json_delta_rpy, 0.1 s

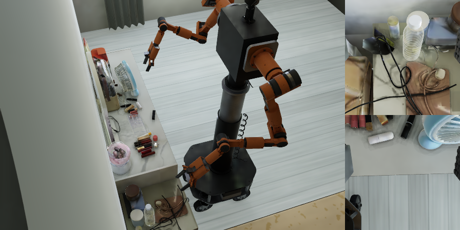R 423 -493 311, 41 0 -91, -1 -100 0, 71. L 464 401 251, 73 3 -68, 1 -100 -3, 72. Base. Camera 756 1245 1839, -19 -63 -76, -96 29 0

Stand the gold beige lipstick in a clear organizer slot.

{"base": {"forward": 3.9, "left": 3.0, "turn_left": 0.0}}
